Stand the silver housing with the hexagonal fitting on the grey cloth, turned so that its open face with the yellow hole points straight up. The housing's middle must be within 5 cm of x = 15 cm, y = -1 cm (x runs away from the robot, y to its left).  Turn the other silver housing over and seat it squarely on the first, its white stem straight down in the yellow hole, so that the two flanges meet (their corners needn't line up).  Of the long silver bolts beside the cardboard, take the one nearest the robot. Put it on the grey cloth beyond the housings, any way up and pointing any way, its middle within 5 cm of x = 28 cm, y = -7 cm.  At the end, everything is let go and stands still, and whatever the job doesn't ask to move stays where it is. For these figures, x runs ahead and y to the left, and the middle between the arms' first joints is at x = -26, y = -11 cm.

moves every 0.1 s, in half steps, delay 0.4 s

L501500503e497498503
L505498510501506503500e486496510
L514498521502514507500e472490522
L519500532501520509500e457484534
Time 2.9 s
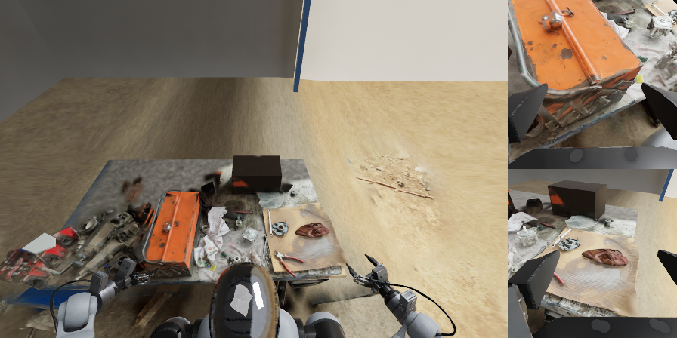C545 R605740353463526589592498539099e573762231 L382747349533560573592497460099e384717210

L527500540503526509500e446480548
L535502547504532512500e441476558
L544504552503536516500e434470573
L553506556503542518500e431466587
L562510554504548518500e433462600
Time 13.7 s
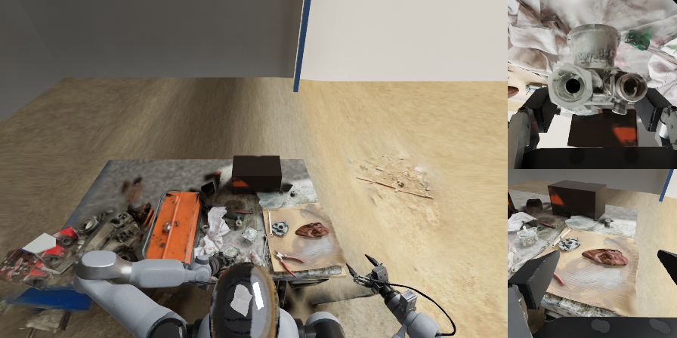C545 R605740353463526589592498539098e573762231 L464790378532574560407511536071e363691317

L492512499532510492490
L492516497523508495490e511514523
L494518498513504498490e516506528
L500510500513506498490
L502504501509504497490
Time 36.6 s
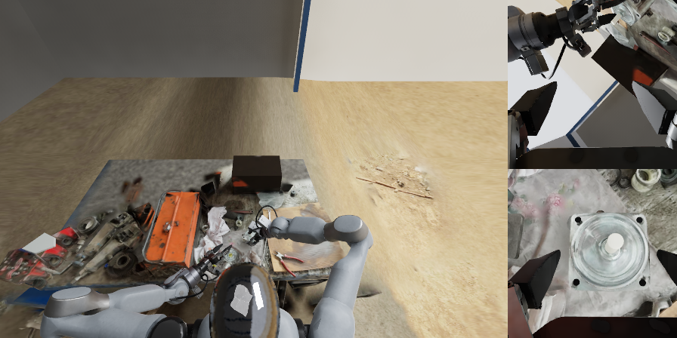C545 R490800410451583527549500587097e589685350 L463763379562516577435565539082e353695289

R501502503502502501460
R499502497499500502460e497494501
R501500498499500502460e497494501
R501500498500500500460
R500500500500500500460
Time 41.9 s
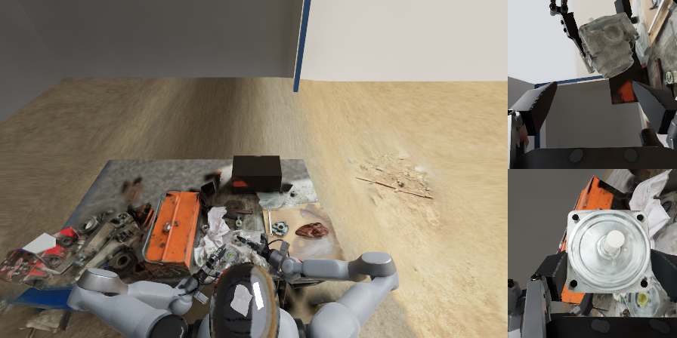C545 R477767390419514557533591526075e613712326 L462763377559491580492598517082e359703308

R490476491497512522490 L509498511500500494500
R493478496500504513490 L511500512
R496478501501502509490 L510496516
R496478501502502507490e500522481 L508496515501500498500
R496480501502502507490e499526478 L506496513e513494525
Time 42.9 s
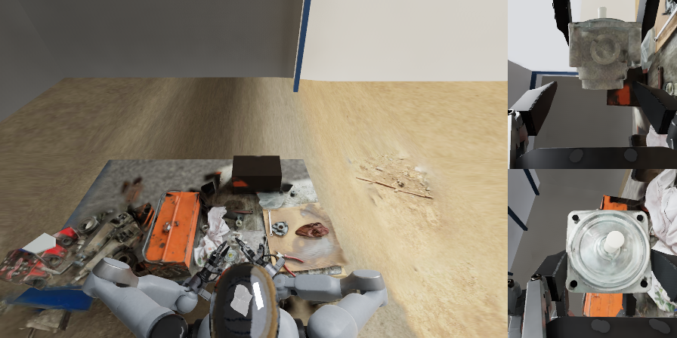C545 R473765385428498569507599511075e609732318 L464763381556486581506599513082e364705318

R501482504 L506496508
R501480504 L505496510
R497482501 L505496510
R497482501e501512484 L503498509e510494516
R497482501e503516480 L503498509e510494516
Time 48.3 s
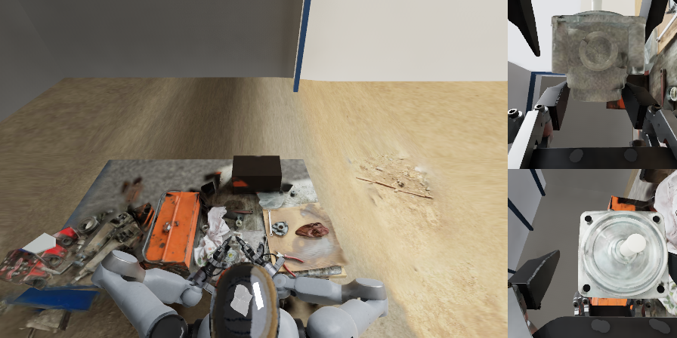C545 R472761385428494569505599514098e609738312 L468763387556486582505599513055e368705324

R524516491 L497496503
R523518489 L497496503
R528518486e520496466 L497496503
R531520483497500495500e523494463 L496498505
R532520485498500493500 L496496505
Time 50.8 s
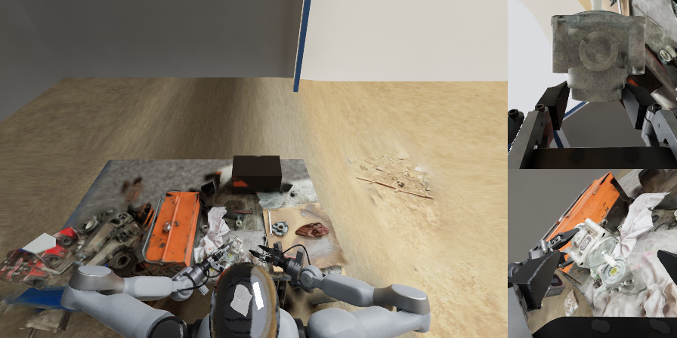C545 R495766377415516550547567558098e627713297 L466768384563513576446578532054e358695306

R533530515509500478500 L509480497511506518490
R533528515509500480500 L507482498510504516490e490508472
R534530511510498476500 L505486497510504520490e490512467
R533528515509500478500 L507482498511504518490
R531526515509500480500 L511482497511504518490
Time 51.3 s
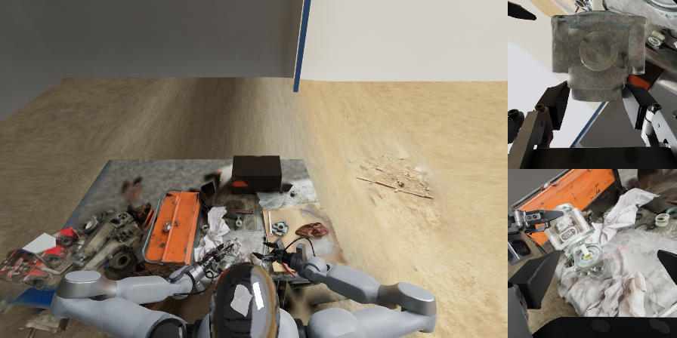C545 R499770379416530546554542573098e628708296 L465768383561525575427556540054e356691300

R530526512509498480500 L509482499510504516490
R532526513508500482500 L509484497508504513490
R530524512506502483500 L507484498508504513490
R526522511502504488500 L509484499506504508490e497504491
R524520510504502489500 L508486501506504506490e498506493
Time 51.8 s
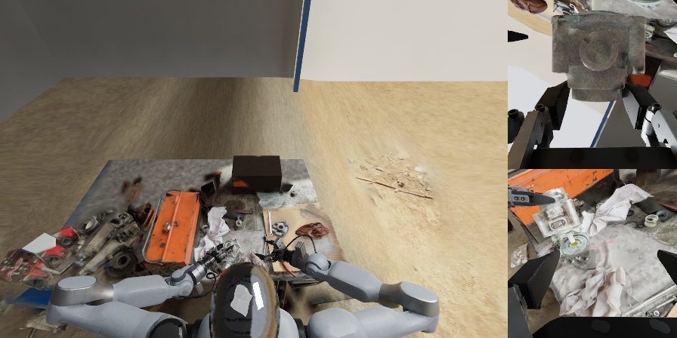C545 R503772380419538544555524580098e629707296 L465769382557532576419538545054e355692296

R526524511505502485500 L506488502508502509490
R528522511505502485500 L506490500508502513490
R526522511504502487500 L511488497508504513490
R528522511504502487500 L511488497507504511490
R526522511504502489500 L507490498508504513490
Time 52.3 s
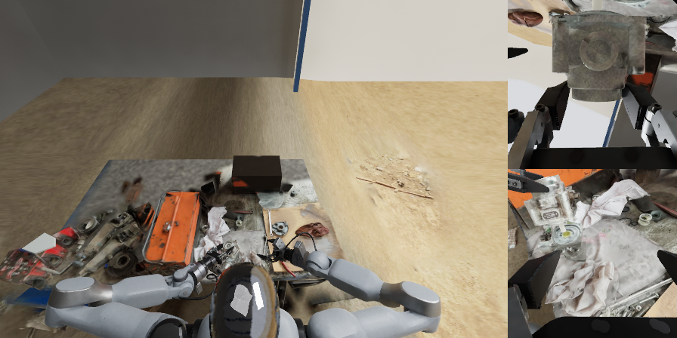C545 R505773381422544544554513583098e629705296 L464769382554536576416527547054e354692296

R524520510503502491500 L507492498510506516490
R525520508503504491500 L509492499508506515490
R524520510501504492500 L508492501506504513490
R521518507499504496500 L508490501507504511490
R520518509499506496500 L509490499507504511490
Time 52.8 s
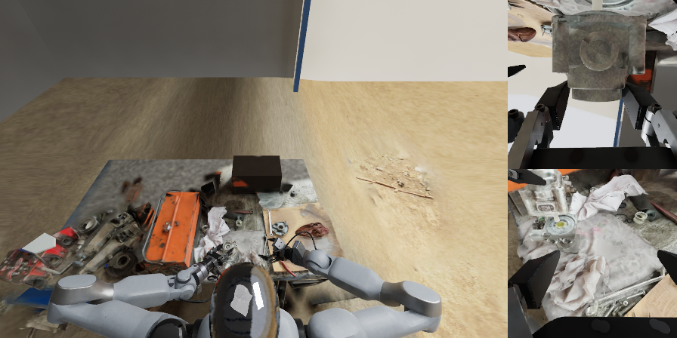C545 R506774382424548544552503586098e629705296 L464771381550540577414512550054e355691298

R520518509499506497500 L508488501507502504490
R520518509497506497500 L510486501
R520518509497506497500 L508488501
R520518509499506497500 L506486502
R520518509499506497500 L508486503
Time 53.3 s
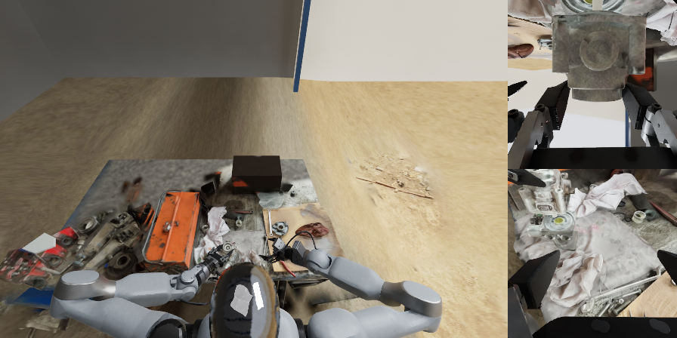C545 R507774382425549544551500586098e629704296 L463772380547544577414500552054e356690300

R520518509499506497500 L508486503
R520518509499506496500 L508486503
R520518509497506495500 L508486503
R520518509497506497500 L508486503
R518516508499506497500 L508486503
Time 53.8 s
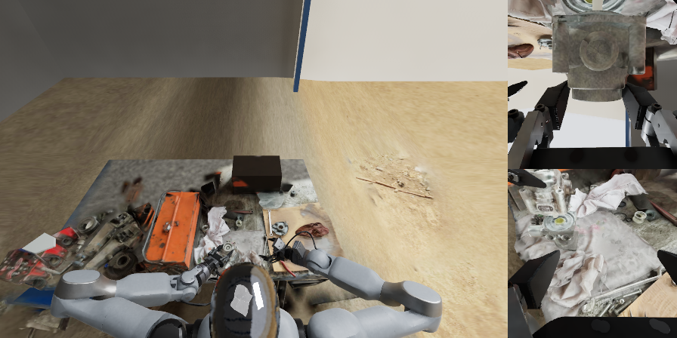C545 R507774382425549544550500586098e629704296 L464773380546543577414500552054e356690301

R520516509499506497500 L506488502
R518516508499506497500 L503490503
R518516508499506497500 L501494503
R520518509499506497500 L501494503
R518518508499506497500 L501494503
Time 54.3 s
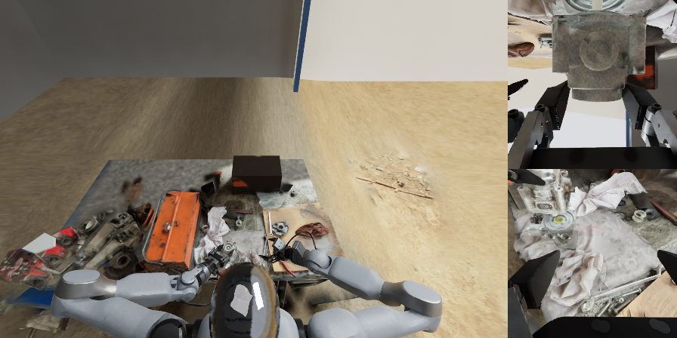C545 R507774382425550544551500586098e629704296 L464772380547543577415500552054e356690301

R520518509499506497500 L501496503
R520518509499506497500 L501496503
R520518509497506497500 L501496503
R520518509497506497500 L502496501
R520518509499506497500 L502496501
R520516509499506497500
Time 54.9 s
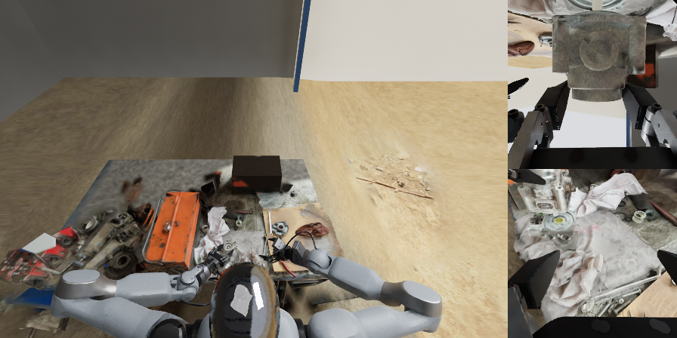C545 R507774382425549544551500586098e629704296 L464771380547542577415499552054e356690301

R520518509499506497500
R520518509499506497500
R521522507496510494500 L502500501
R523526506494512494500 L501504503
R522532499489518490489 L501512503
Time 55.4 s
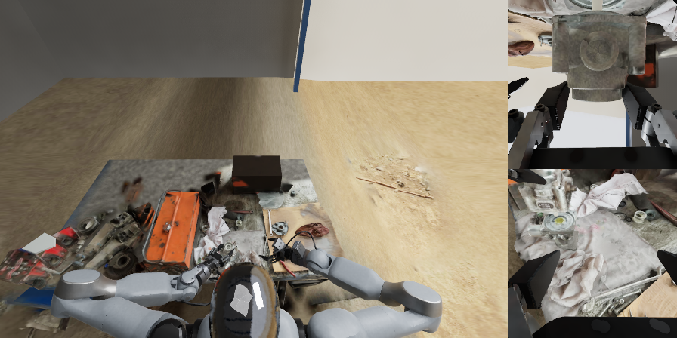C545 R507774382425549544550500586098e629704296 L464771380547542577415499552054e356690301

R524540497484524486489 L499518502
R518538491482524485481 L499520502
R518538491482524485487 L497520501
R517532493487518487492 L497516501
R519532494487518487487 L497518501
R523538495484524486489 L498520499
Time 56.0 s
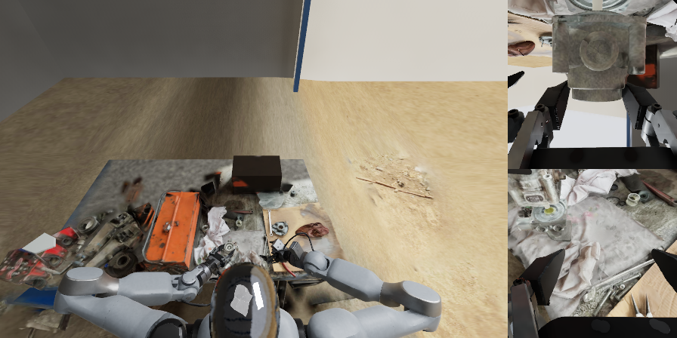C545 R509779381434558548561503579087e629705297 L465773381548542577415500552054e357691304

R517534493487520487492 L496520501
R518534491485518487487 L497520501
R521538492484522486489 L497522501
R520532496487520487492 L498518499
R519532494487518487487e486498537 L496516499
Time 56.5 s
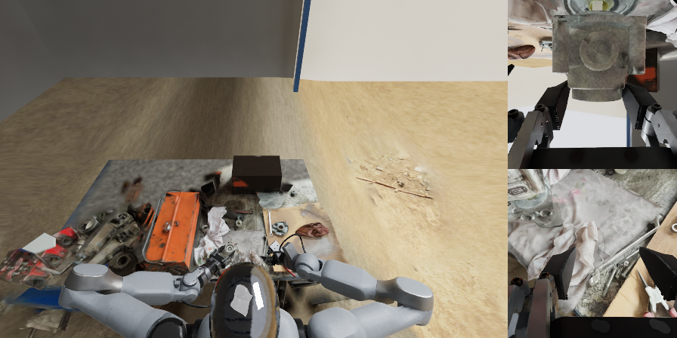C545 R510785378449570549573506568067e627708302 L465777381548541577415500552054e358692307

R523532495487518487488e484494541 L498514499
R523530495490516486492 L497514501
R523530495489514488500 L497512501
R518528496490512491489 L497510501
R523526501491514489489 L498508499
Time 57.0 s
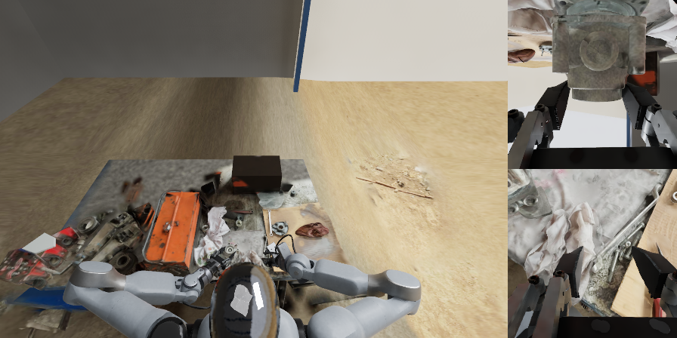C545 R511790376462580547583507555049e623711309 L465780381548542578415500552054e359693310

R523524499491514489492e485490531 L498506499
R523522501492512491500e486484529 L497506501
R525524500493512489500 L497508501
R525524500493512489500 L498506499
R521520501496508492500 L500504500
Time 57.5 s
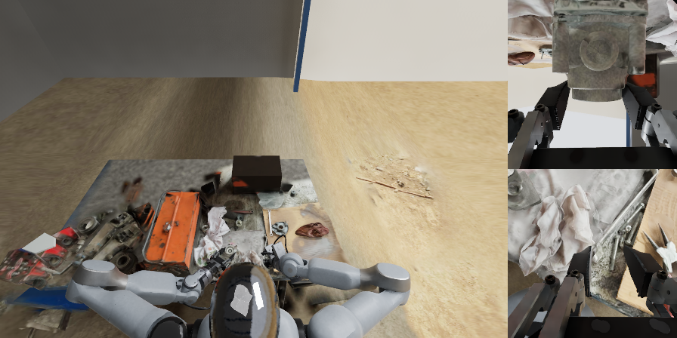C545 R512793374472586543588506546035e619713316 L465782381548542577415500552054e360694311

R523520501496508492492 L500504500e505494510
R523522499494510492492e490490518 L498506499e505494510
R523524499492512491494e489490522 L496506501
R527524501493510489500 L497506501
R525522500493510489500 L498506499
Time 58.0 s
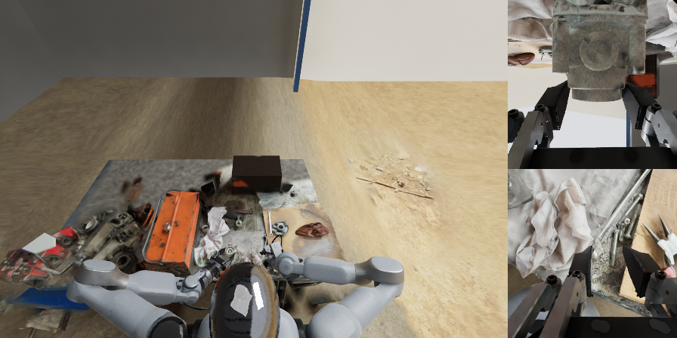C545 R513795373477589541591505541032e616711322 L465783381547542578415500552054e360695312

R523522499495510490500 L496506499
R523520501494510492500 L496506499
R524522497492512491500 L496506499
R523518501496510492500 L496506499
R520514503497504495500e498492506 L496506499
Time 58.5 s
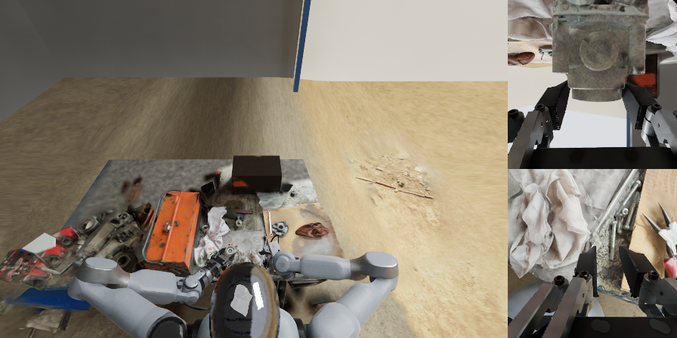C545 R513798372483591537593503536026e613711326 L466783381548541578415500552054e361694313

R523514501497504495500e501490503 L496506499
R525514502500506494500 L496506499
R523514501500504494500 L498506499
R522514499497502495500 L498506499
R522514499497504495500 L498504499
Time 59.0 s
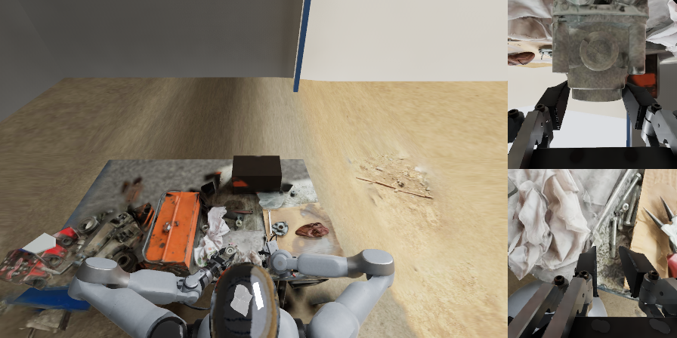C545 R513799371486593535595502532026e611711329 L465783381548541578415500552054e361694313

R523514501498504493500 L496504499
R523514501498504493500 L496504499
R523514501497504495500 L498504499
R523514501497504495500 L498504499
R525514502500504494500 L498504499
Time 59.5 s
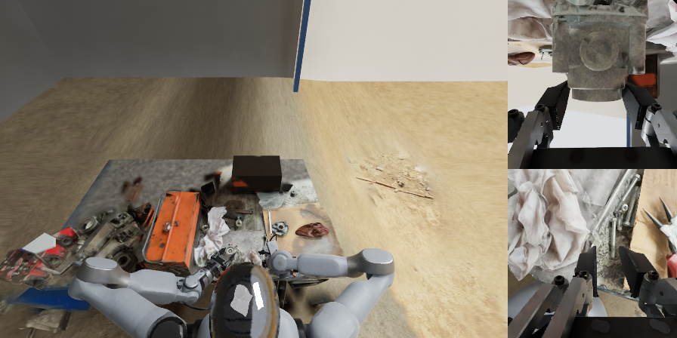C545 R513799372486592535595502532026e611710329 L466783381548541578415500553054e361694313

R525512502500504494500 L498504499
R523514499497504495500 L498504499
R523514499497504495500 L498504499
R525514500498506493500 L498504499
R525514500498506493500 L498504499
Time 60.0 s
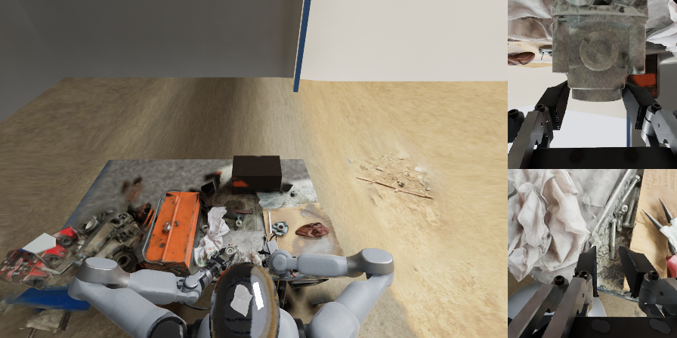C545 R513799372486592536595502532026e611710329 L465783381548541578415500553054e361694313

R521514501497504495500 L498504499
R521514501 L498504499
R523512501499504496500 L498504499
R523512501499504496500 L496504499
R523514499497504495500 L496504499
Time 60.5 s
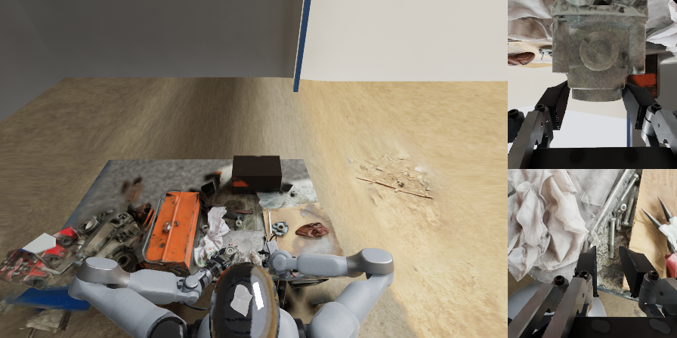C545 R513799372486592536595502532026e611710329 L466783381548541578415500553054e361694313

R523514499497504495500 L498502499
R525514502498504493500 L498502499
R525514502498504493500 L498504499
R523514501497504495500 L498504499
R523512501499504496500 L496504499
R523512501500504494500 L496504499
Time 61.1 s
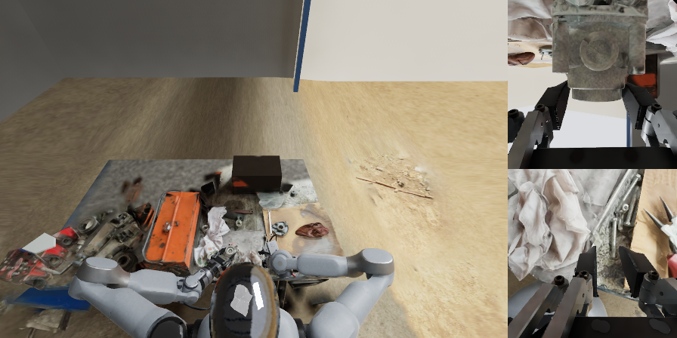C545 R513799371486592535595502532026e611710329 L466783381548541578415500553054e361694313

R523514501498504493500 L498502499
R522514499497504495500 L498502499
R523514501497504495500 L496504499
R523514501497504495500 L496504499
R525514502499504496500 L498502499
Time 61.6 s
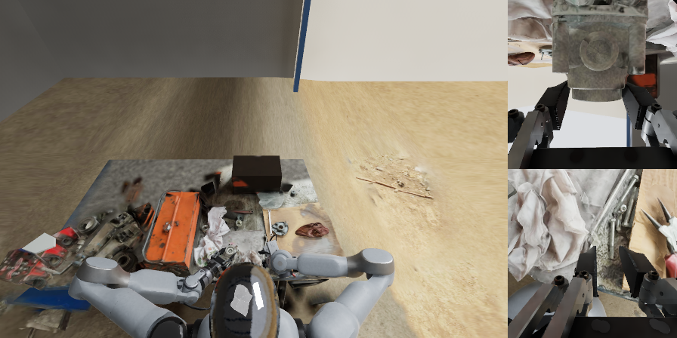C545 R513799372486592536595502532026e611710329 L466783381548541578415500553054e361694313

R525512502500504494500 L498502499
R525514500498506493500 L498504499
R522514499497504495500 L498504499
R521514501497504495500 L496502499
R523514501497504495500 L496502499
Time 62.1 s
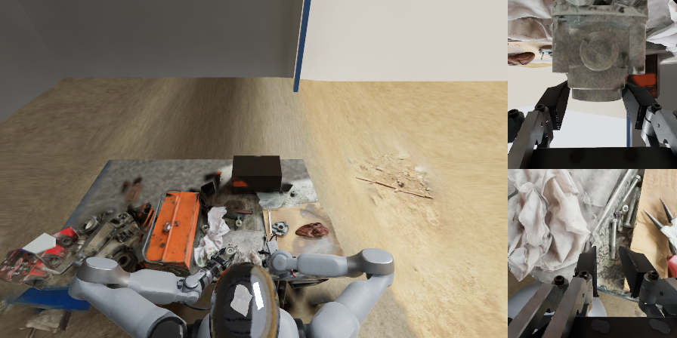C545 R513799372486592536595502532026e611710329 L466783381548541578415500553054e361694313

R525514502498504493500 L498504499
R523512501500504494500
R523512501499504496500 L498504499
R522512499497504495500 L498504499
R525514500498504493500 L498504499
R523514501498504493500
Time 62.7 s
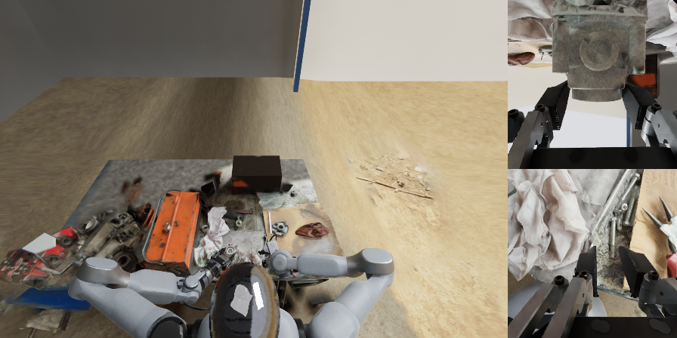C545 R513799372486592535595502532026e611710329 L466783381548541578415500552054e361694313

R520512503499504496500
R523512501499504496500
R525514502497504495500
R523514501497504495500
R525514502498504493500
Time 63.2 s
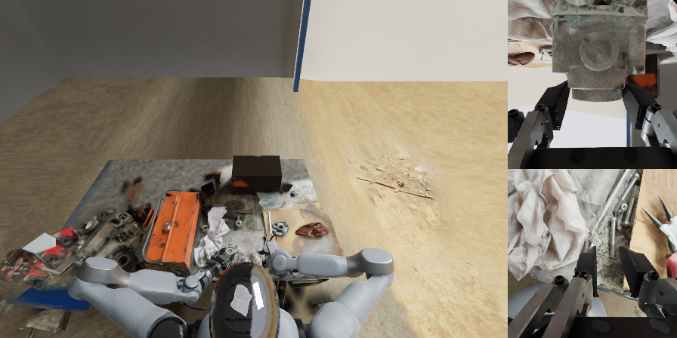C545 R513799371486592535595502532026e611710329 L466783381548541578415500552054e361694313

R525512502500504494500
R523512501499504496500
R521514501497504495500
R523514501498506493500
R523514501498504493500
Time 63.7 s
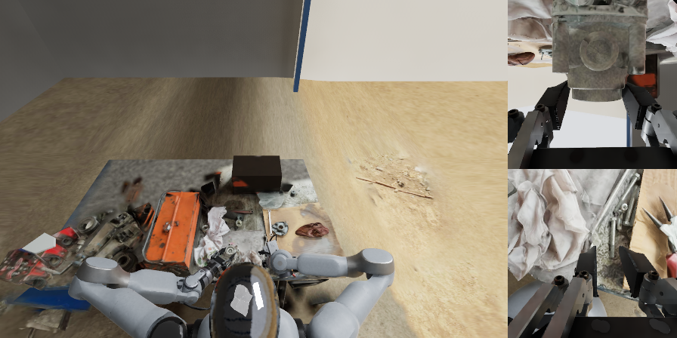C545 R513799372486592535595502532026e611710329 L466783381548541578415500552054e361694313

R521512501499504496500
R523512501499504496500
R523514499497504495500
R523514499497504495500
R525514502497504495500
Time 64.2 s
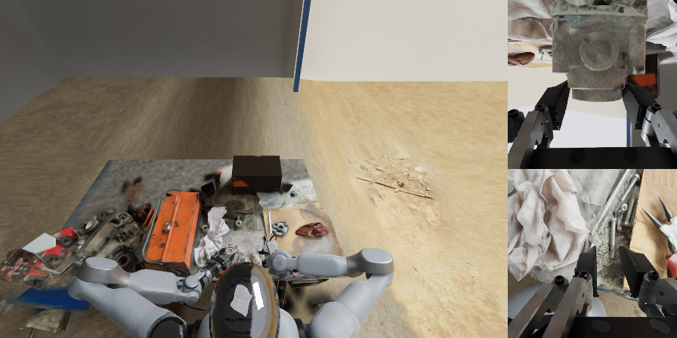C545 R513799372486592536595502532026e610710329 L466783381548541578415500552054e361694313

R525514502498504493500
R525514502498504493500
R523512501499504496500
R523512501499504496500
R525514502498504493500
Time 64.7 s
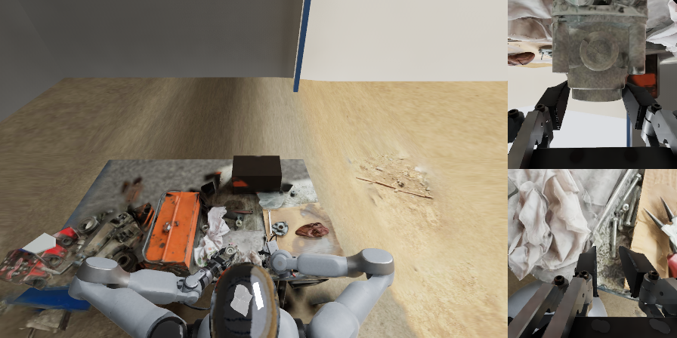C545 R513799371486592535595502532026e611710329 L466783381548541578415500552054e361694313

R523514501498504493500
R521514501497504495500
R523514501497504495500
R523514501499504496500
R523512501499506496500
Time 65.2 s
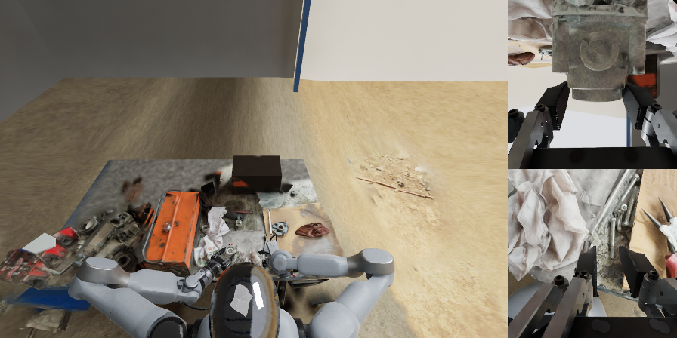C545 R513799372486592535595502532026e611710329 L466783381548541578415500552054e361694313

R525514500498506493500
R523514499498504493500
R521514501497504495500
R521514501497504495500
R523512501497504495500
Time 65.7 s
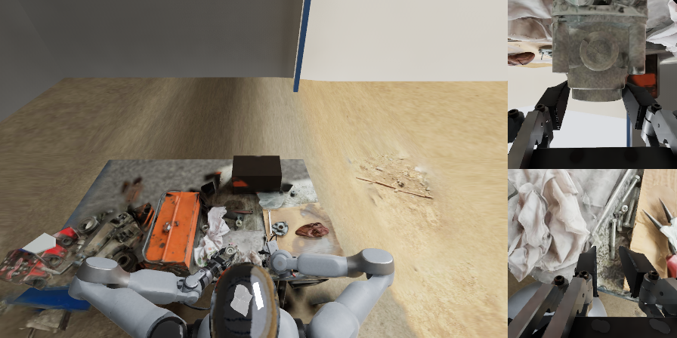C545 R513799372486592536595502532026e611710329 L466783381548541578415500552054e361694313

R523512501499504496500
R523512501500504494500
R523514499498504493500
R522514499497504495500
R521514501497504495500
R523514501497504495500
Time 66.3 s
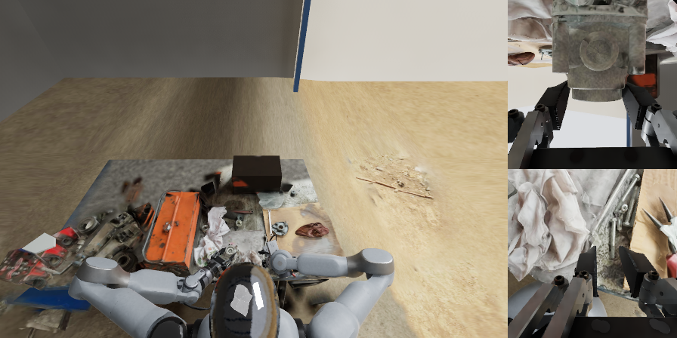C545 R513799372486592536595502532026e611710329 L466783381548541578415500552054e361694313

R523514501497504495500
R523512501499504496500
R525512502500504494500
R525512502498504493500
R523514501497504495500
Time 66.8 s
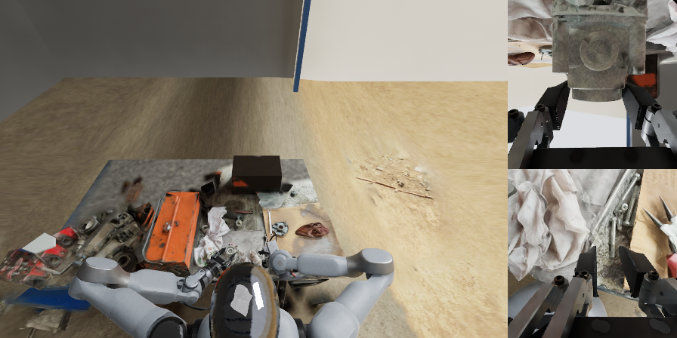C545 R513799371486593535595502532026e611710329 L466783381548541578415500552054e361694313

R521514501499504496500
R523512501500504494500
R523514499498504493500
R523514499497504495500
R523514501497504495500
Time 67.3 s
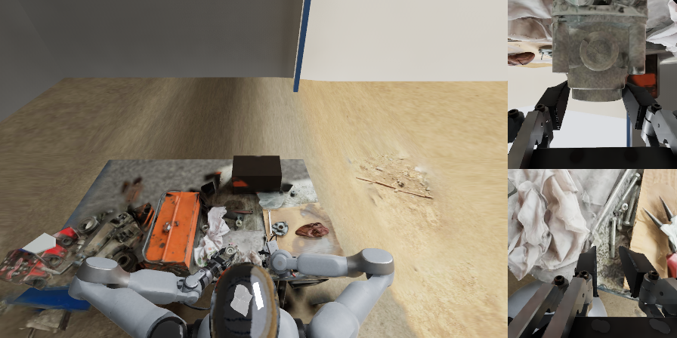C545 R513799372486592535595502532026e611710329 L466783381548541578415500552054e361694313

R525514502497504495500
R525514502498504493500
R525512502498504493500
R523512501499504496500
R523512501499504496500
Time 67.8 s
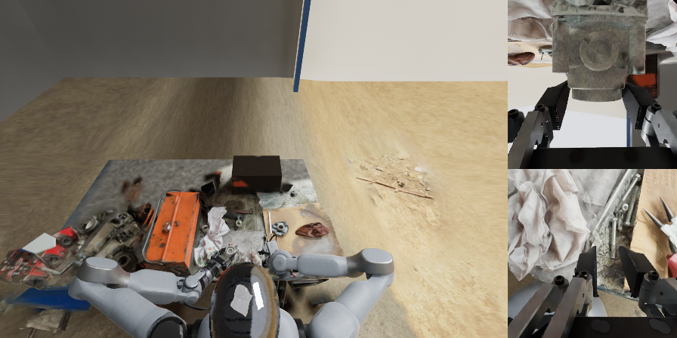C545 R513799371486592535595502532026e611710329 L466783381548541578415500552054e361694313

R523514499497504495500
R523514499497504495500
R523514501498504493500
R525514502498506493500
R523514501497504495500
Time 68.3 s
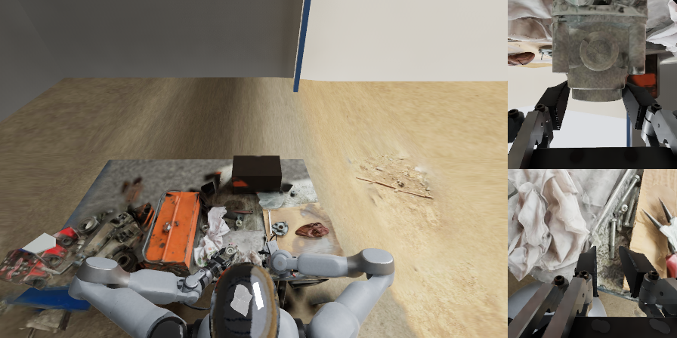C545 R513799372486592536595502532026e611710329 L466783381548541578415500552054e361694313

R522512503499504496500
R524512504500504494500
R525514502500504494500
R523514501497504495500
R522514499497504495500
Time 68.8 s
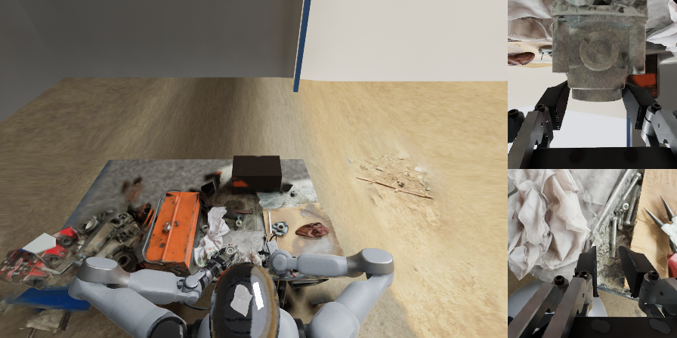C545 R513799371486593535595502532026e611710329 L466783381548541578415500552054e361694313

R523514499497504495500
R525512502500504494500
R525512502500506494500
R523514501497506495500
R522514499497504495500
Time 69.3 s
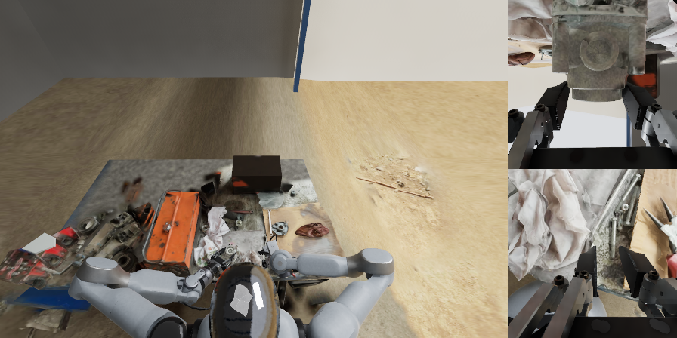C545 R513799371486593535595502532026e611710329 L466783381548541578415500552054e361694313

R521514501497504495500
R523514501497504495500
R523512501498504493500 L498502499497500501526
R523512501500504494500 L498502499497500501526
R520512503 L499500497500500500522
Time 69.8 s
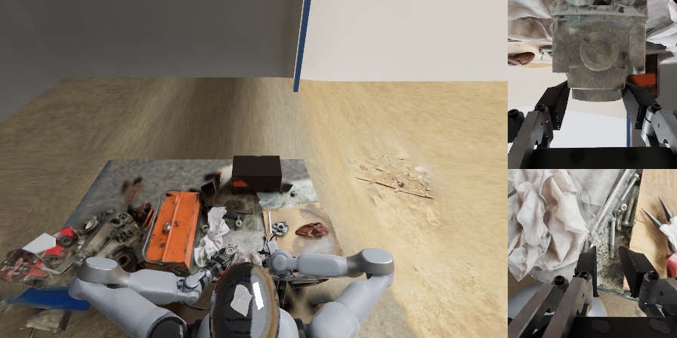C545 R513799372486592535595502532026e611710329 L466783381548541578415500552054e361694313

R521514501 L503494499503500499507
R522514499497504495500 L503494499
R522514499497504495500 L504494499
R522514499497504495500 L507494498
R528516503498504493500 L507494498
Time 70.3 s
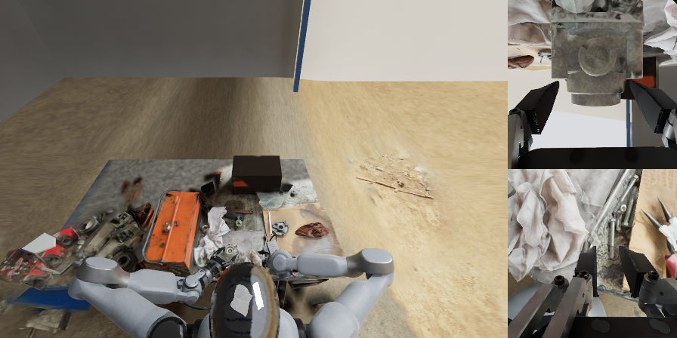C545 R513799372486592536595502532026e611710329 L465784381547543577415499552078e361694313

R534518505497504491500 L507494498
R535530509497504491500 L506484500
R534538511499506491500 L506474500
R530534506498506493500 L506474500
R525530502496504494495 L508472496501504496500
R522530503497504495495 L506468496501506498500
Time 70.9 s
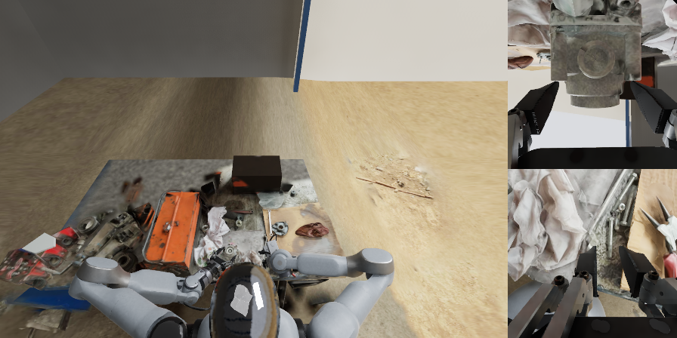C545 R514800372487593535595501532026e610710329 L464785381546543578414499552079e361694313

R522534503498504493500 L506462500501506498500
R521534501498504493500e493498508 L509460499501506498500
R522528503497504495500e496494507 L507468498
R523524506500504494500 L507468498501508496500
R525524506500504494500 L508464496501512496500
